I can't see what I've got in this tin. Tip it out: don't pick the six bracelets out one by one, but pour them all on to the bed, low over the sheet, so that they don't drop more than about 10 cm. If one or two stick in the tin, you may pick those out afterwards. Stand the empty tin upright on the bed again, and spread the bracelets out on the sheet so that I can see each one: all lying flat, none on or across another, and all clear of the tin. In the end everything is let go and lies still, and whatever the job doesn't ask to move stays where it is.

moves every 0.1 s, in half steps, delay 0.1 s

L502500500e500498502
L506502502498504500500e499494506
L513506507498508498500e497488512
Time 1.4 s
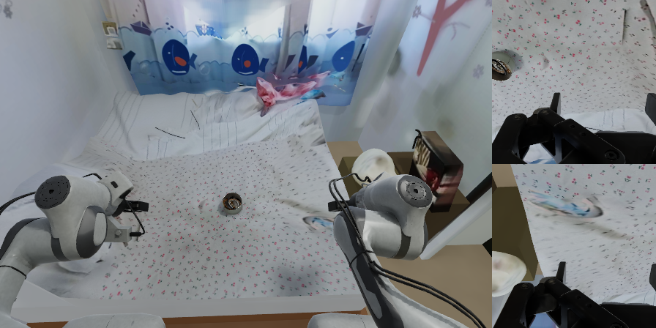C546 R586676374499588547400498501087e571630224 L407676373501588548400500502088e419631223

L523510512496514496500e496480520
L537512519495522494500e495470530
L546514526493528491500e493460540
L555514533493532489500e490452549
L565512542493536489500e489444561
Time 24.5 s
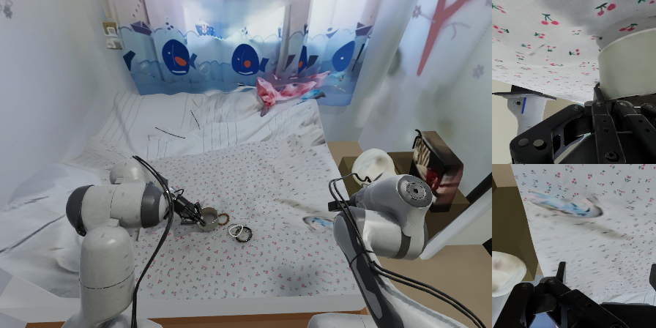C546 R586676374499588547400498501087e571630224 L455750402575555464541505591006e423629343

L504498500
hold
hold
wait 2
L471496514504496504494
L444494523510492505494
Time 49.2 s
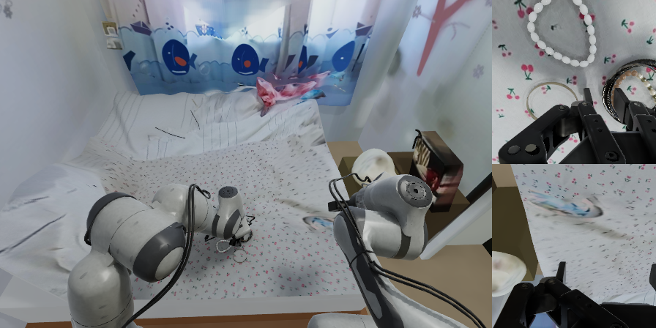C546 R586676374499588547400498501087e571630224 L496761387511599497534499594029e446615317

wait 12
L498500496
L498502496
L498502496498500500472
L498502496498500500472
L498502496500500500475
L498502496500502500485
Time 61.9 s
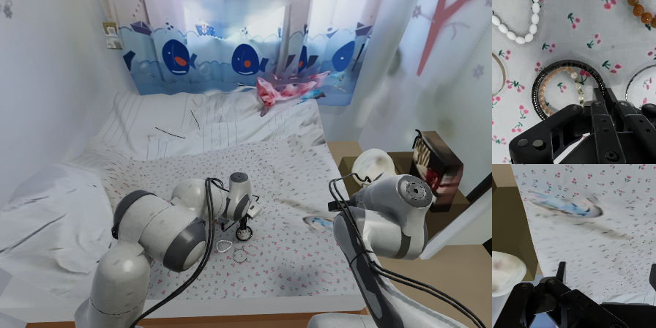C546 R586676374499588547400498501087e571630224 L500761407505600499495501600008e454623325

L497474494
L497484494
L497488494
L496492498
L496496500
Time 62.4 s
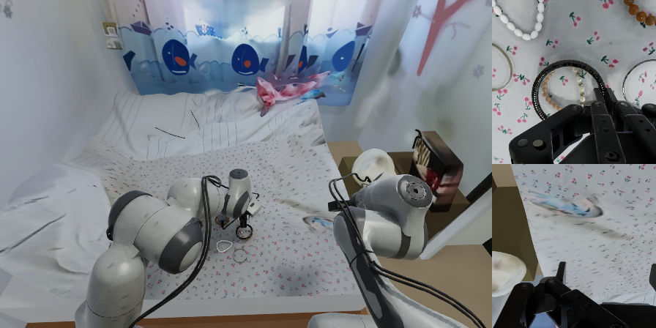C546 R586676374499588547400498501087e571630224 L500757406505600498495502600008e453622323

hold
hold
hold
hold
hold
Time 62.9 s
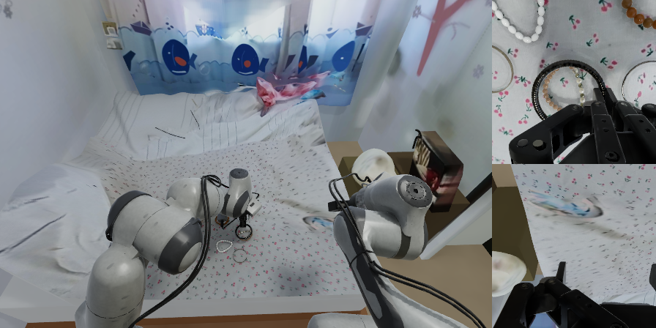C546 R586676374499588547400498501087e571630224 L499757406504600498496502600008e453621323

hold
L522500482504500502493
L543500466506500504493
L565500449508500505493
L575502440510502505493
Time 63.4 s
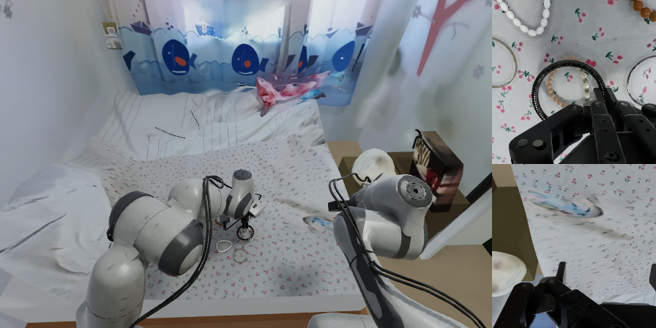C546 R586676374499588547400498501087e571630224 L502757404502600499495501600008e454621322

L558502451508502503493
L552502456510500503493
L546502460512500505493
L539512465510500503493
L539524467508500501493
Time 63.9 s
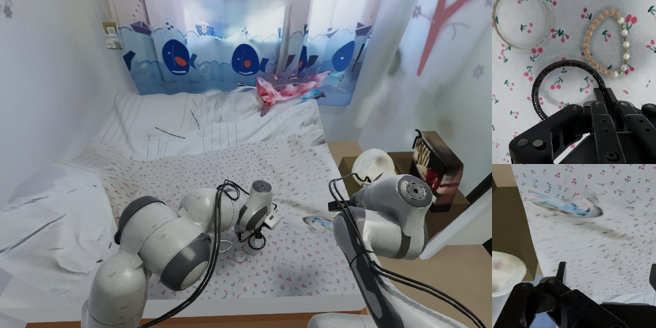C546 R586676374499588547400498501087e571630224 L516757393497600503496497600008e459621316

L524528482506500499493
L508532497
L501530508
L499526512
L501520510504500496518
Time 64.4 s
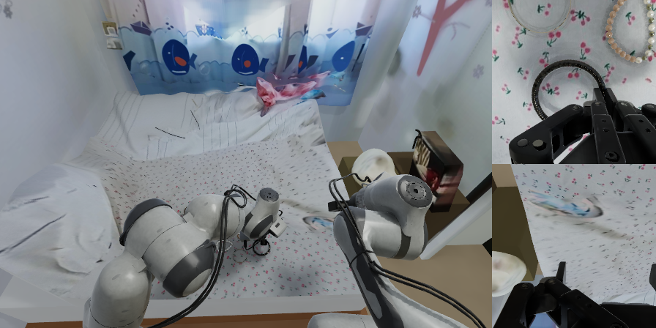C546 R586676374499588547400498501087e571630224 L519760389496600504496496600008e461622315

L501516510504500496518
L503512508502500496517
L501510508502500496508
L499482506
L498454504
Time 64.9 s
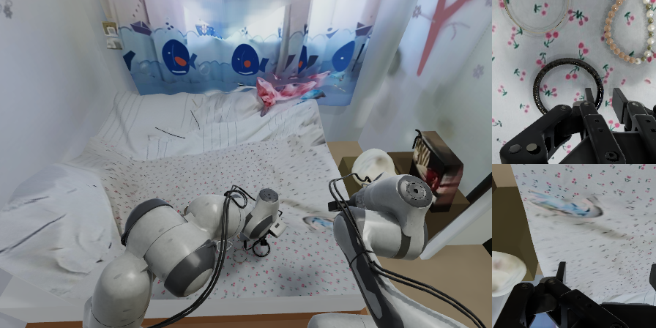C546 R586676374499588547400498501087e571630224 L519760390497600505496495600026e460621315

L476414494500500498510
L455380484498500498510
L426362472494500499521
L407356460492500499513
L396358453492502497523
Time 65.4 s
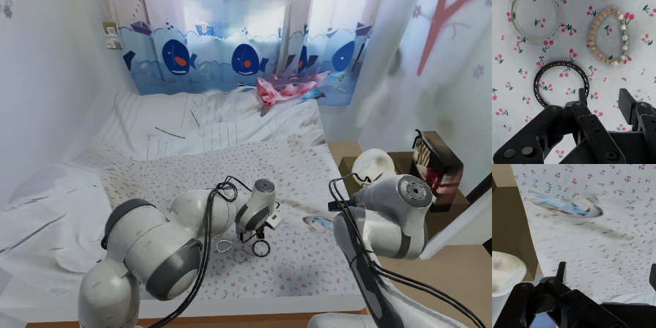C546 R586676374499588547400498501087e571630224 L513743391498600505495494600048e451615309

L392364449492504497514
L390368447492504497525
L392370449492506497516
L394370451492506497525
L396370453492506495520
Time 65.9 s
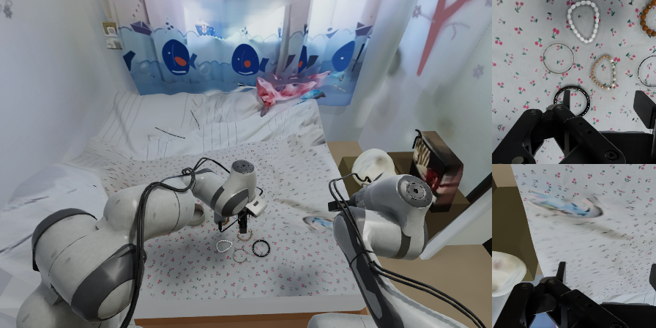C546 R586676374499588547400498501087e571630224 L494720386498600502493498600078e430606298

L425408464494508496510
L454446472496508496500
L480480478498508498500
L493500483498508502500
L497504490498508502500
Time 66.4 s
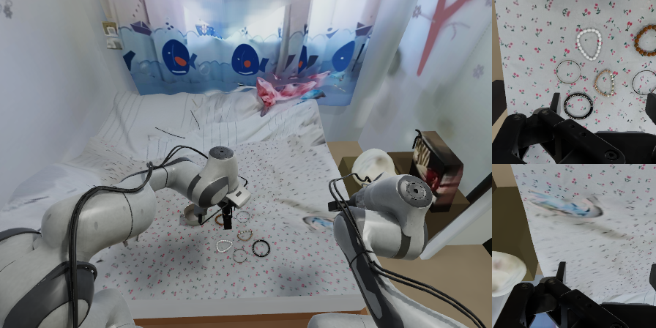C546 R586676374499588547400498501087e571630224 L485708382500600500492500600088e417604290

L501500492498508502500
L500498496500508502500
L500496498
L500496500
hold
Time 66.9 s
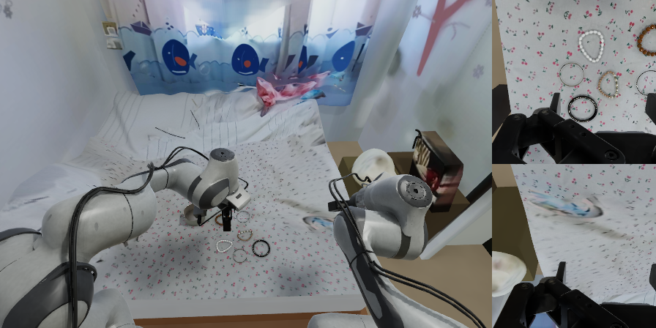C546 R586676374499588547400498501087e571630224 L485709381499600500496500600088e417604290

L500496502
L500496502
L500496502
L500496502
L500496502
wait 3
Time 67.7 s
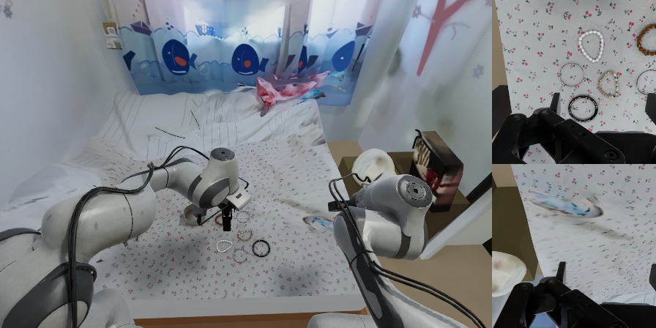C546 R586676374499588547400498501087e571630224 L485708381499600500496500600088e417604290

hold
hold
hold
hold
hold
